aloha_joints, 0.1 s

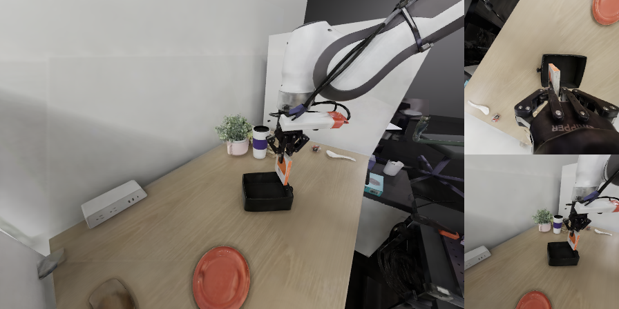R joints 2 21 7 -108 -3 129 57, 623 91 173, 0 1 -100, 74 67 0, 14. Camera 485 521 463, 55 -65 -53, -78 -63 -4
[0.037, 0.361, 0.116, -1.882, -0.059, 2.247, 1.001, 0.16]

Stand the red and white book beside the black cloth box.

[0.025, 0.362, 0.113, -1.882, -0.059, 2.247, 0.986, 0.01]
